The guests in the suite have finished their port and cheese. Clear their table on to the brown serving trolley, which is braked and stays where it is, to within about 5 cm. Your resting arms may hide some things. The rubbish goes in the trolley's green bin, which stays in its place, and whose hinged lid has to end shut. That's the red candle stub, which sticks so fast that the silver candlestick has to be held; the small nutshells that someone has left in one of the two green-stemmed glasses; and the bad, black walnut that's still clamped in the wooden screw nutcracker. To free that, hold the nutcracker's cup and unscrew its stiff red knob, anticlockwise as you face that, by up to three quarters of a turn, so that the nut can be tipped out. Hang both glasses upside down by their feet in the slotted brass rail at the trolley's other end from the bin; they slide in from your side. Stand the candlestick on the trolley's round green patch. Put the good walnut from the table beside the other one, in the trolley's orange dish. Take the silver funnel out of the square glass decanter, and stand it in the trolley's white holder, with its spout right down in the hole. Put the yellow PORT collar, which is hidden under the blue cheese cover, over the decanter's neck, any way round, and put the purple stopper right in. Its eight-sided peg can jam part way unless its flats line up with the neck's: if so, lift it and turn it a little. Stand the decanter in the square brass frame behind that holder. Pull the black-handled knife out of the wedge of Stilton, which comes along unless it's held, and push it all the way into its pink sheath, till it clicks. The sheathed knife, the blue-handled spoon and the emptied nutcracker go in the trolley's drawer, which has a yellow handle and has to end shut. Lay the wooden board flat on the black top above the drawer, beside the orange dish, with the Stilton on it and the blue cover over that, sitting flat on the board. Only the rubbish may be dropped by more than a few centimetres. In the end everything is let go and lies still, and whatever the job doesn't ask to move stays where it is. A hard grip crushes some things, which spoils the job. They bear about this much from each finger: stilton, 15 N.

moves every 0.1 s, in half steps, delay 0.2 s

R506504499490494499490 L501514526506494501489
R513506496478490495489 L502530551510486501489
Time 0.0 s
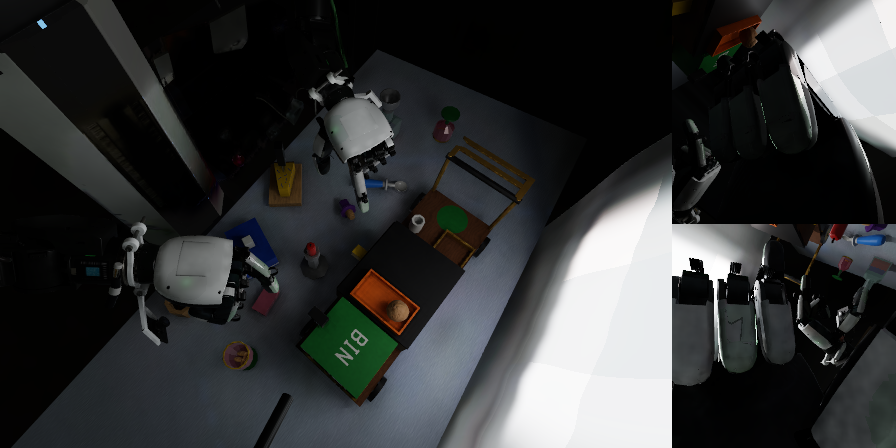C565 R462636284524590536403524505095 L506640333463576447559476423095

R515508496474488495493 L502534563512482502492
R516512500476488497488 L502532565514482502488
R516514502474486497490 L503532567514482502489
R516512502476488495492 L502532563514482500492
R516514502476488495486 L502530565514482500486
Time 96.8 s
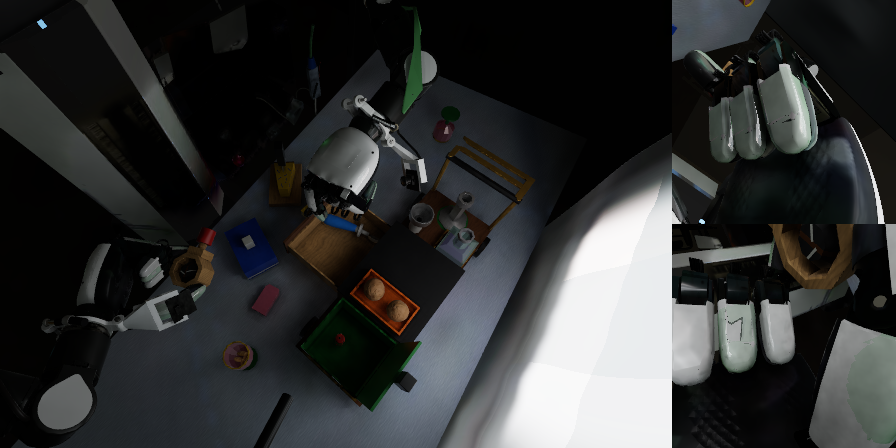C565 R443636294550583526546500411052 L498636320449586502446471421035

R533438506510510487490 L484478502482508498507
R541424509512512483490 L480472501478510497506
R529444506508508487490 L486480502486506500505
R528444504508508485490 L485482504486506500508
R532436504510510485490 L482478502480508497508
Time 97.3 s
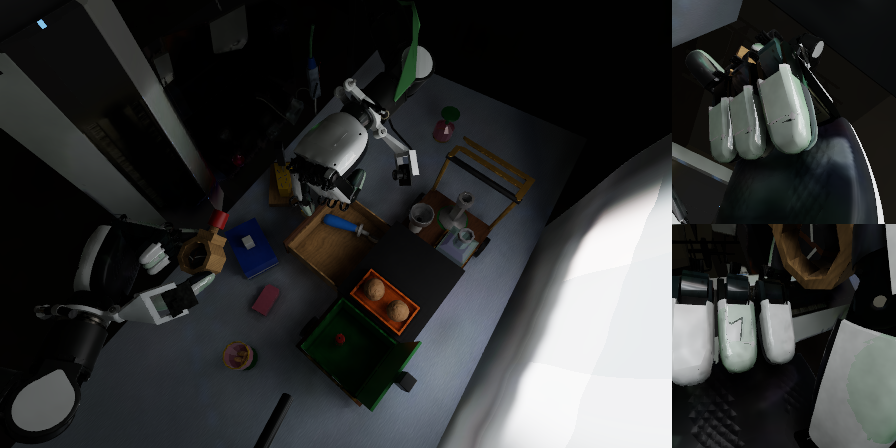C565 R451624295559576528539503408052 L494630320450586493441460430039

R540422505512514483490 L475474503478510499507
R528442506508510487490 L483482504486508500505
R514468502503504490490 L479476503480510499506
R502488500 L472466500468512496506
R500494498 L461460503464514499506
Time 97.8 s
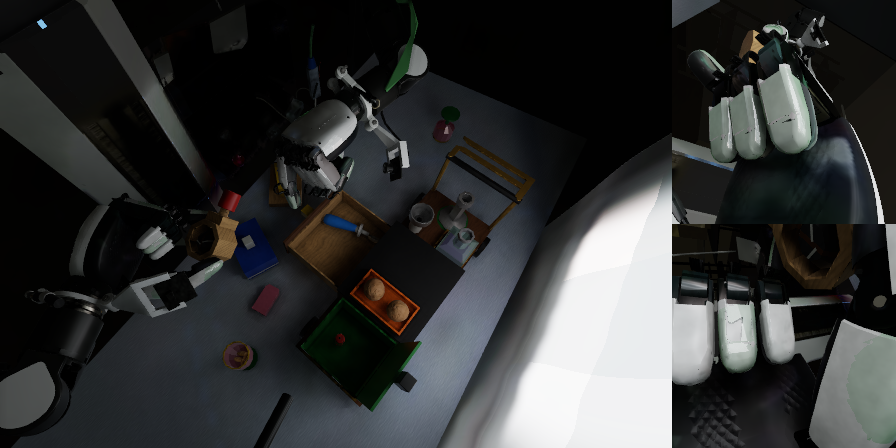C565 R456613296567569527532506406052 L490625319451585481435450442042

R500494498 L457460505466516500505
R502494500 L459462505466514500500
R502494500 L457460505464514499500
R500496500 L457464507464514499500
L457466505464514499500
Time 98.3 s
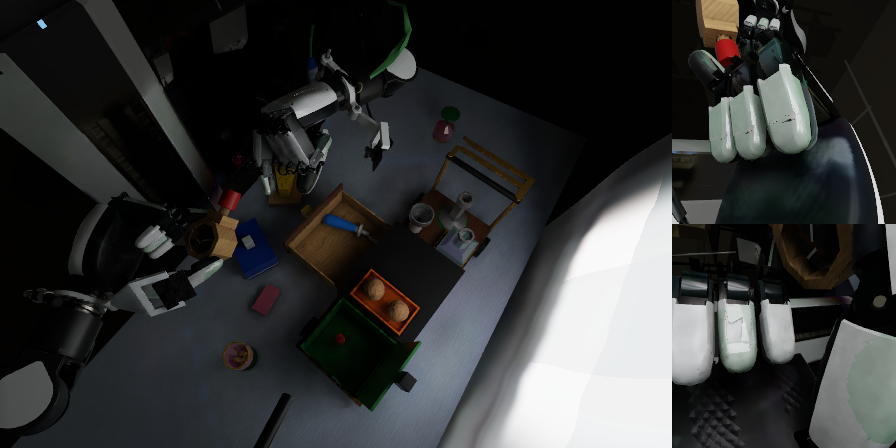C565 R457613296567569527532506406052 L481615318450577460428438469044

L471480504478508501500
L471484502482508502500
L470482498478508501500
L468482498478508501500
L478490501488506502500
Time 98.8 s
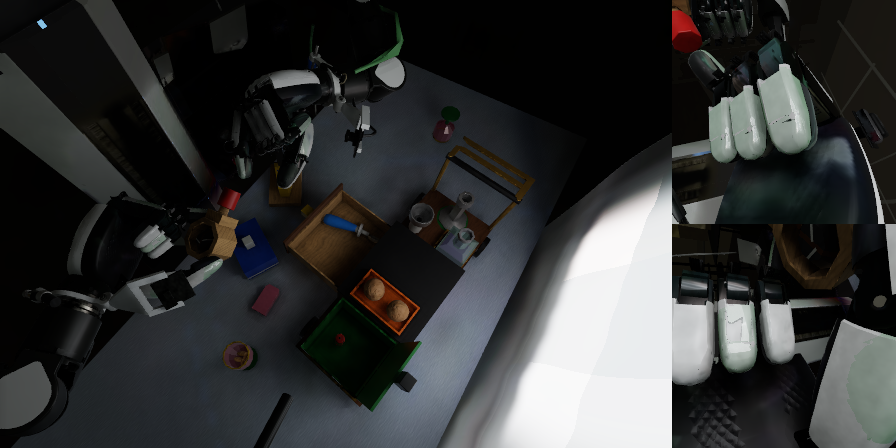C565 R457612296567569527532506406052 L475609319448566446426434490044

L480496497490506501500
L485496494488504500500
L483496492488504500500
L483498492490504501500
L483498492488504500500
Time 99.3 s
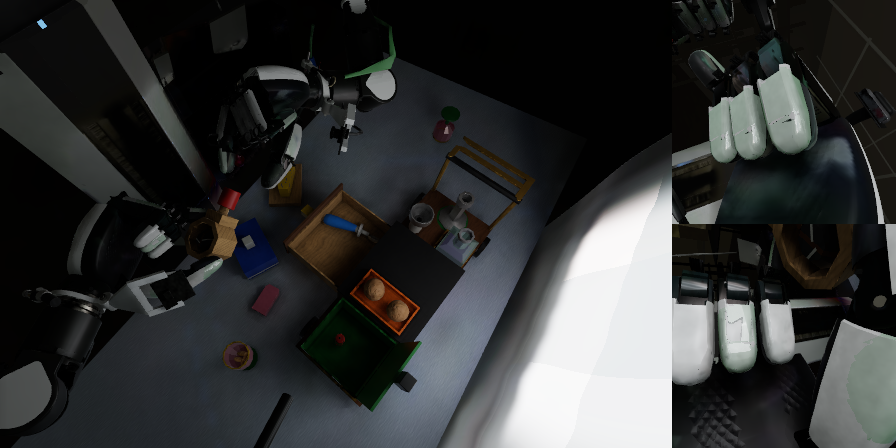C565 R457612296567569527532506406052 L470607318446559440426433501044

L485498494488504500500
L488500496494502499500
L494500499
hold
hold
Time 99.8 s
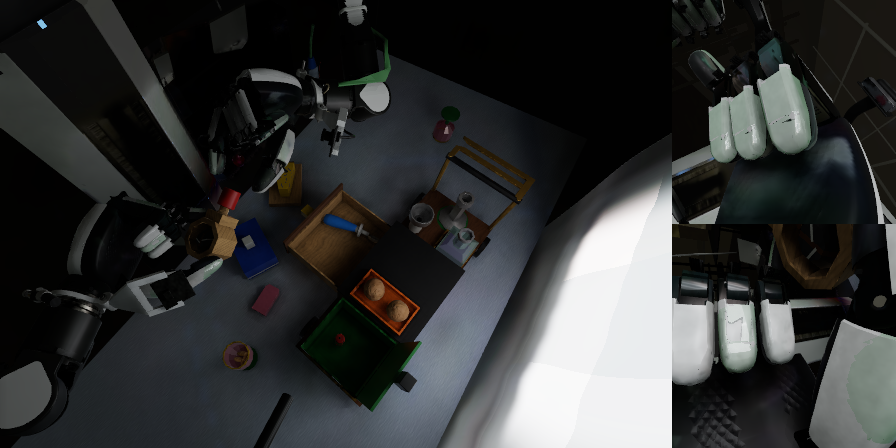C565 R457612296567569527532506406052 L468606316445555437426433507044

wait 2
R500500498 L494504487
R498500498502500500490 L491508477
L487510474
R498500498 L491506479
L492504483
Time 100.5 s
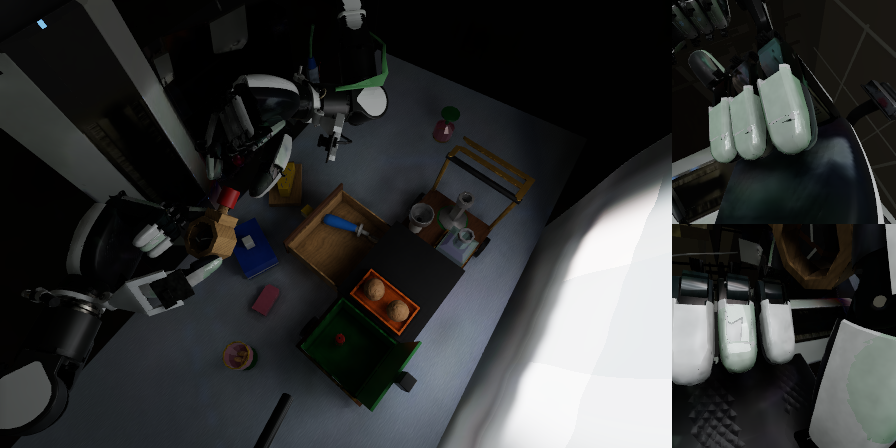C565 R456611297568568528533507406052 L466608314445555438426433506044

L494504485
L494506485
L494504485
L494504485
L494502487
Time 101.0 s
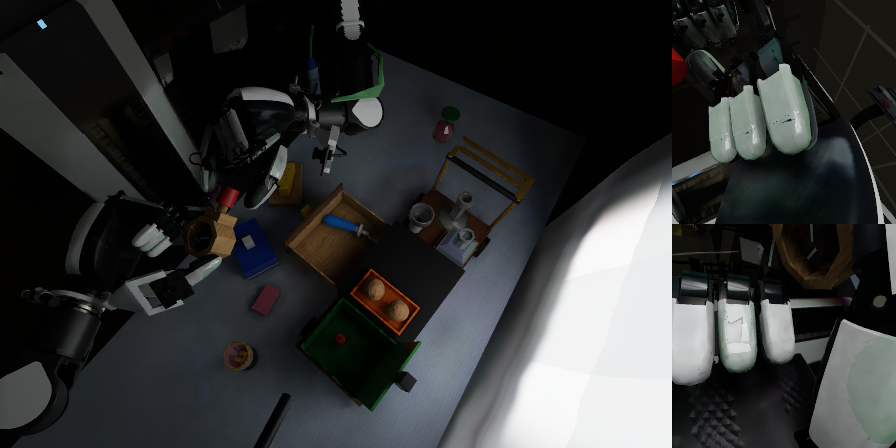C565 R456612297567568529533507406052 L465609310445555438426433506044

L497502492498500500460
L499500496498500500460
L500500498500500500466
L502500498500500500480
L502500498500500500480
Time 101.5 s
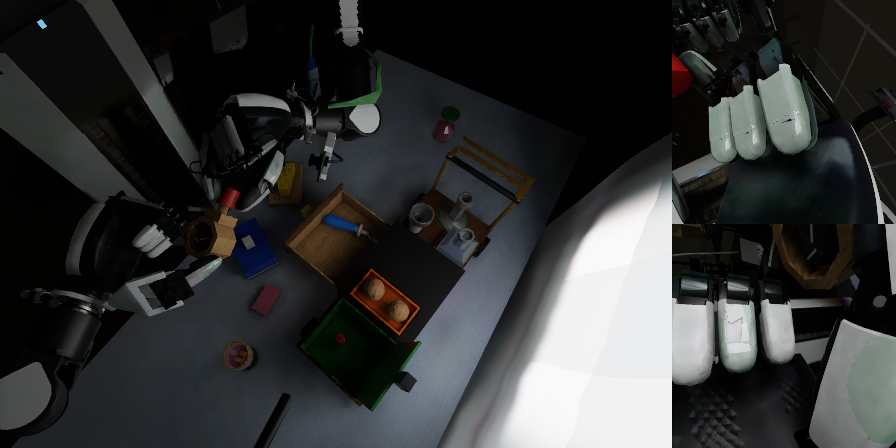C565 R456612297568568528533507406052 L464609309444555437426433507023

L502500498500500500480
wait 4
R498500502500502498490 L502500500506494513490
R498500502499502494490 L502500502513488528490
R498502498497504494490 L499502504516486534490
R498504502495504493490 L497504506517488537490
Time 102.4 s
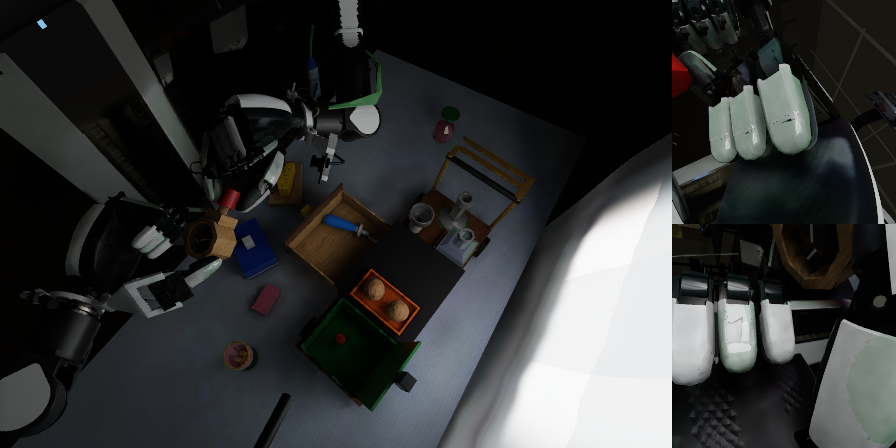C565 R457611296570566527532506405052 L464609308442552437432427503023

R498504502495504491490 L497502506517488537490
R498504502495504491490 L497502506517486537490
R498504502497504494490 L495502505518486535490
R498504502497504494490 L495502505518488535490
R498504502497504494490 L497502506516488534490
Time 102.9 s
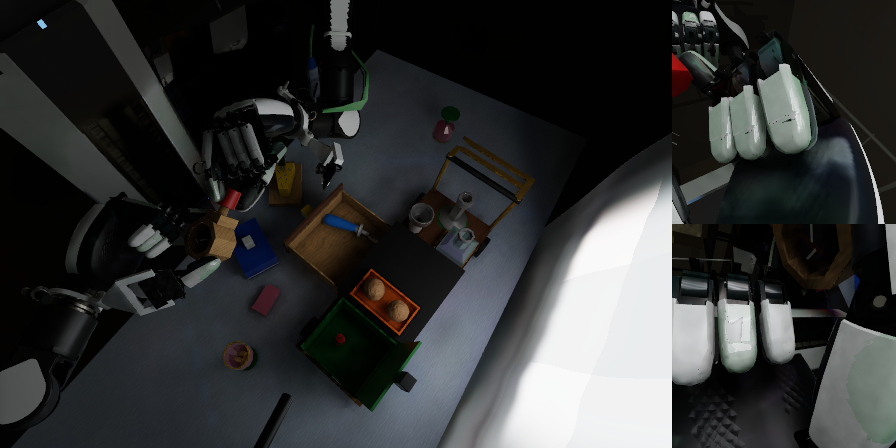C565 R456612296575562523529501404052 L464609309435542436458411484023

R498504502495504493490 L497500506515486536490
R498502502495504493490 L497500506517486537490
R498502500497504494490 L495500505517486537490
R498504500497504494490 L497500506515486536490
R498504502497504494490 L497500506515488536490
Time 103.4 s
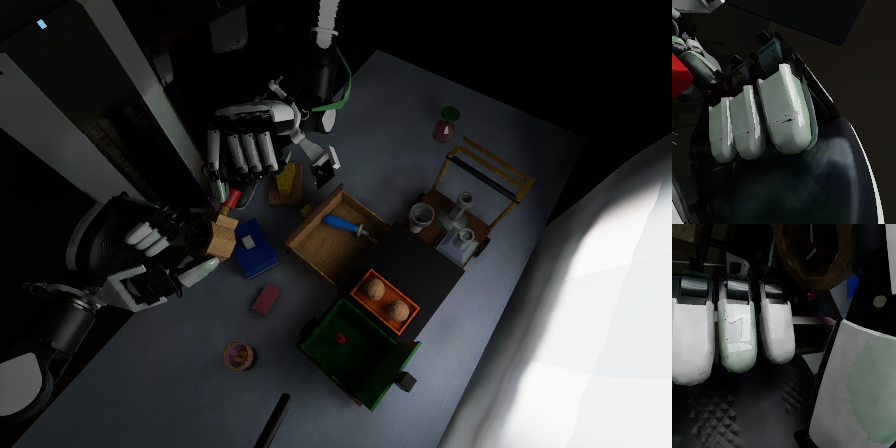C565 R456612296580557519526496404052 L465609309432531433489406468023

R498502502495504493490 L498498504515488536490
R498502502495504493490 L498498504517486537490
R498502502497504494490 L495498505517486537490
R498504502497504494490 L495498505515486536490
R498504502497504494490 L497498506515486536490
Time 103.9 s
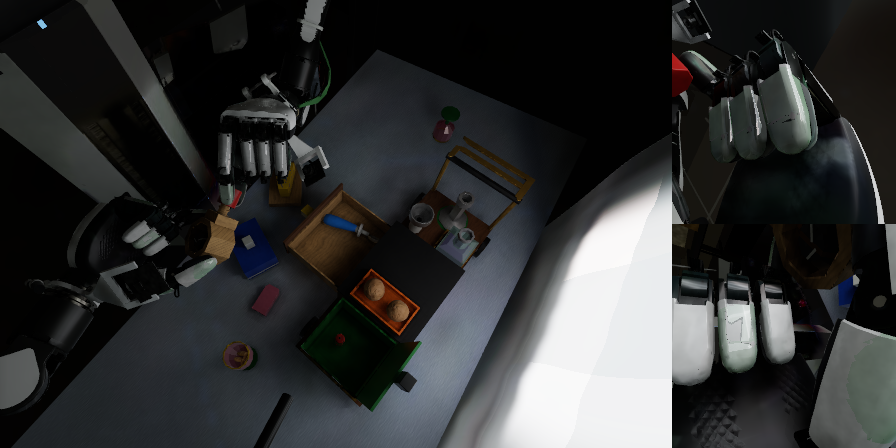C565 R456612296584552515523491403052 L465609309432519429521413456023

R498504502497504494490 L497498506515486536490
R500504502497504494490 L497498506516486534490
R500504502497504494490 L497498506516488534490
R498502502495504493490 L498498504515488536490
R498502500495504491490 L498498504517486537490
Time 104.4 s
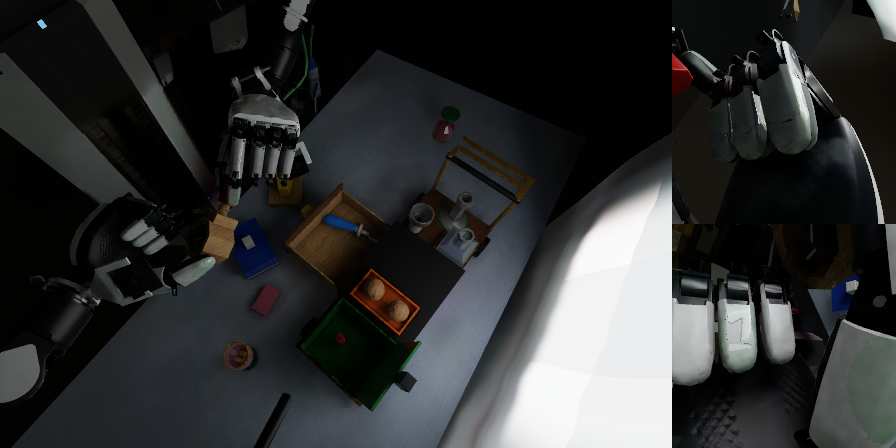C565 R456612297587547512520487403052 L465609310437510423551430450023

R498502500495504491490 L496496503517486537490
R498504502497504494490 L496498503516486534490
R498504502497504494490 L496498503516486534490
R498504500497504494490 L498496504515486536490
R498502502497504494490 L498496504515488536490
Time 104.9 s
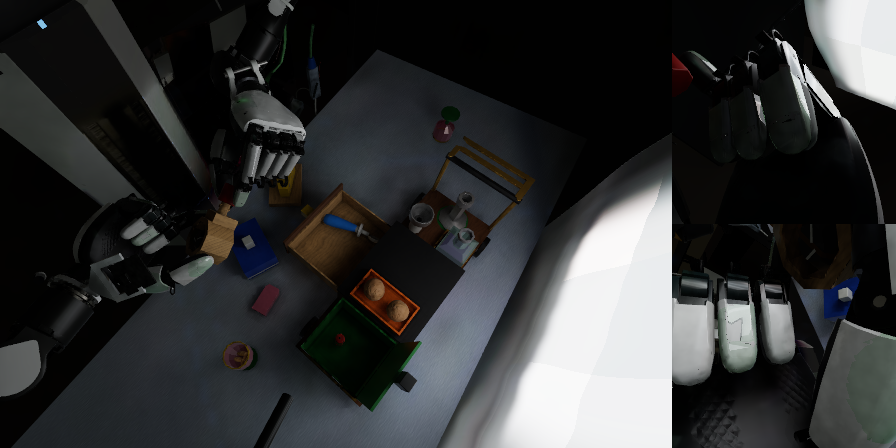C565 R455613297591541507516482403052 L465610310445503417574457449023

R498502502497504494490 L498494504516488534490
R500502502497504494490 L498494504516486534490
R500502502497504494490 L498494504516486534490
R500504502497504492490 L498496504516486534490
R498502502497504492490 L498494504514486534490
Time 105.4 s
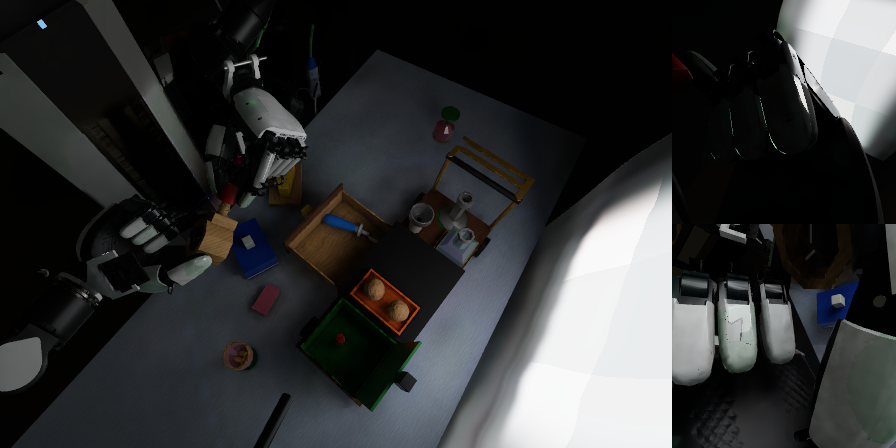C565 R455613297594535504512478403052 L465610310455500411589489455023

R498504502497504494490 L498496504514486534490
R500504502497504494490 L498496504516486534490
R500502502497504494490 L498494504516486534490
R500502502497504494490 L500494502514486534490
R500504502497504494490 L500494502514486534490
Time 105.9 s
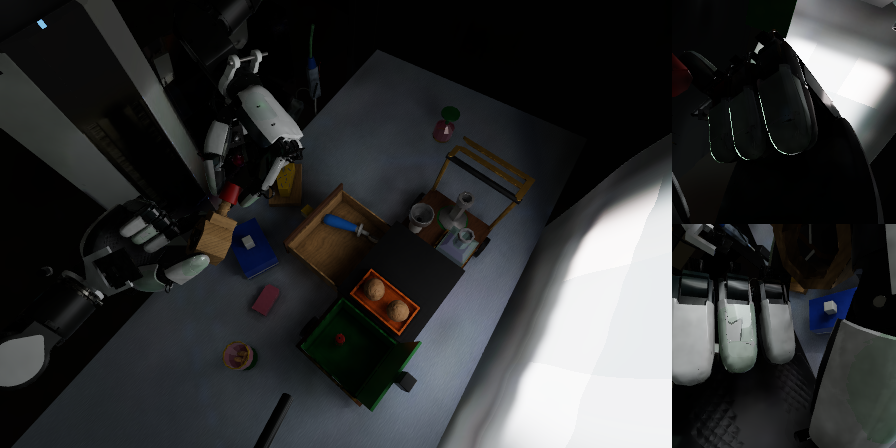C565 R455613297596528500508474404052 L465609311465501406592522466023

R500504500497504494490 L502496502516486534490
R500504500497504494490 L502496500516486534490
R500504500497504494490 L502496500516484534490
R500504502497504494490 L502498500516484534490
R502504502499504494490 L502498502516486532490
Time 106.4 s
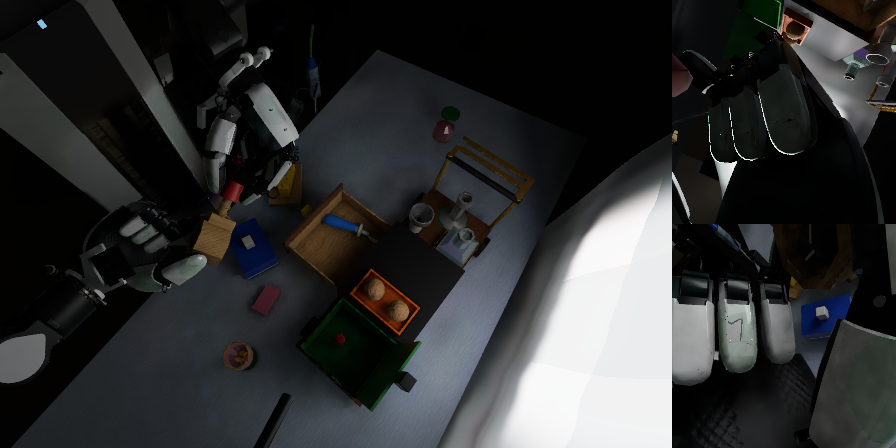C565 R455613297598521496503470405052 L465609311476505403583553482023

R502504502499504494490 L504498502516486532490
R502504502499504492490 L504498501516486532490
R500504502497504492490 L502498500516486534490
R500504502499504494490 L502498500518486535490
L502500500512490520490
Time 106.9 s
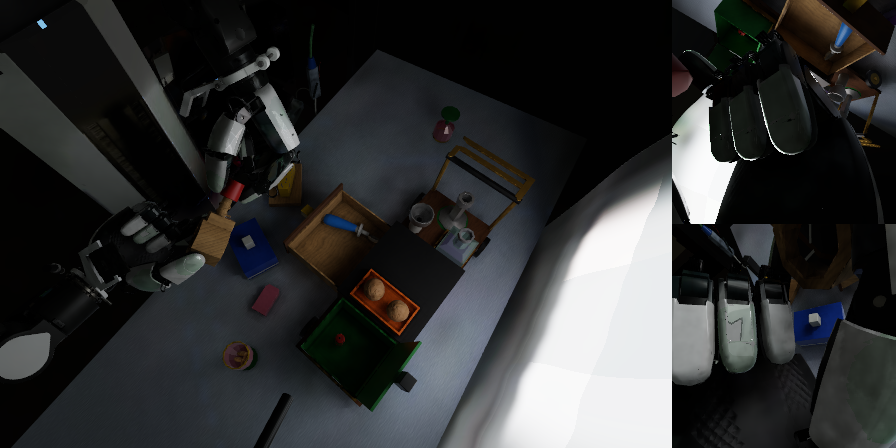C565 R455613297599513493498467406052 L465609312485512402565576500023

L504500501503496506490
hold
hold
hold
L500502502502500498530
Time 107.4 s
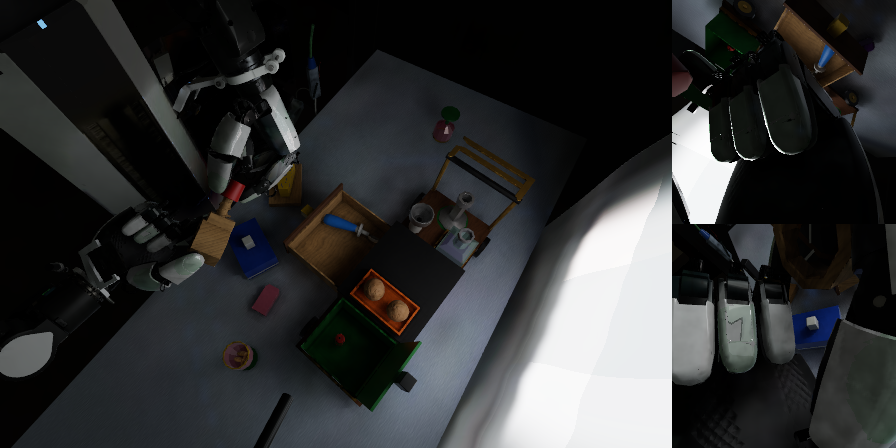C565 R455613297599512492496467406052 L465609312488515402558582506023

L500502502502500498530
L498500500500500500524
L498500500500500500515
L500500500500500500509
L500500500500500500507
L500500500500500500505
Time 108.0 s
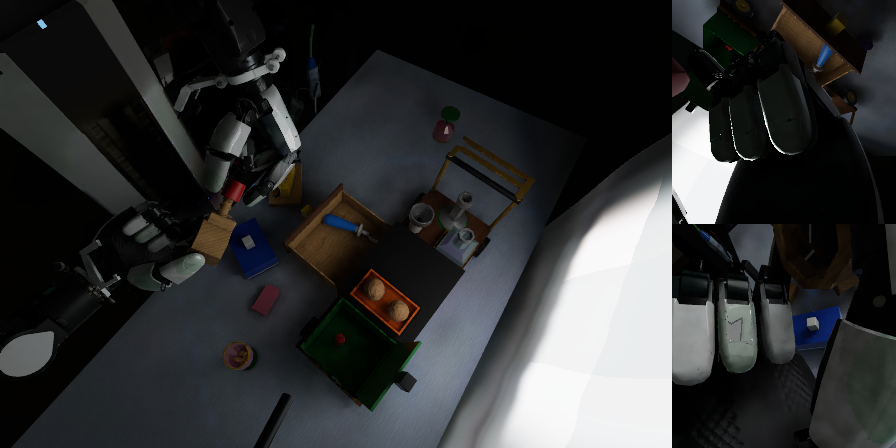C565 R455613297599512492496467406052 L466609312488516402558581506042

L500500500500500500505
L500500500500500500505
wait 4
R511492493510508503490 L513492526
R522484489519514507490 L524482551501502496500
R519484490520514505490 L530482552
R522484489522514505490 L533506541502502486500
R526488485529518510490 L528528534506512472500
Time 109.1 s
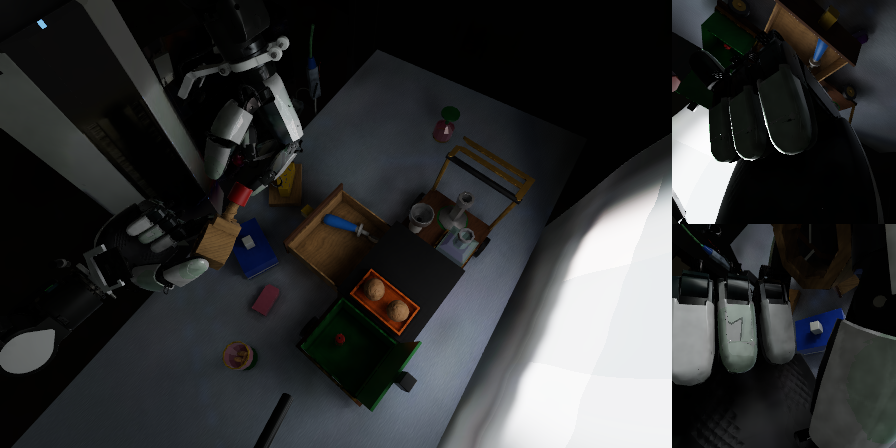C565 R457612295598516486490476403052 L468606318486517402560580505044

R529490482533520508490 L528542532508516467500
R526492483533518508490 L524548533510518467500
R527496481533518510490 L524550533510518469500
R527494479533518508490 L524548533512518469500
R527496477533518508490 L524544533514518470500
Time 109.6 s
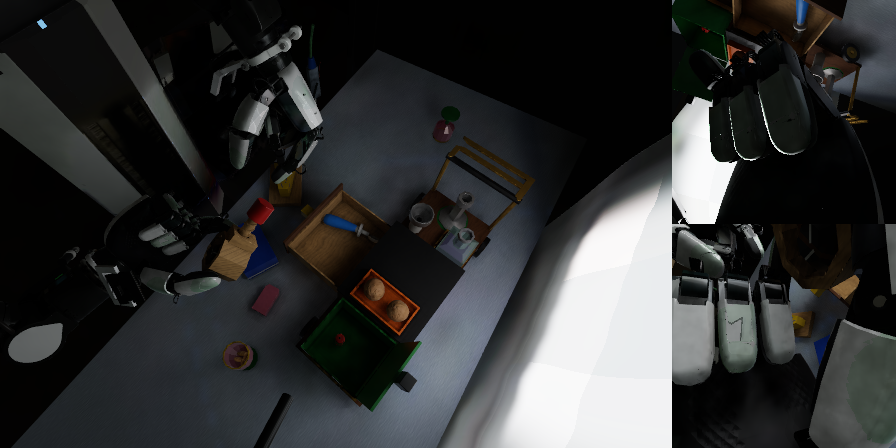C565 R464610290592531476475500403052 L474615325478528406579561499044

R527500477533518508490 L524542533512518467500
R527500477531518508490 L526540534512520467500
R527502477533518508490 L525540538516520470500
R527504477533518506490 L528534536516520470500
R527504477533518506490 L528532536516520470500
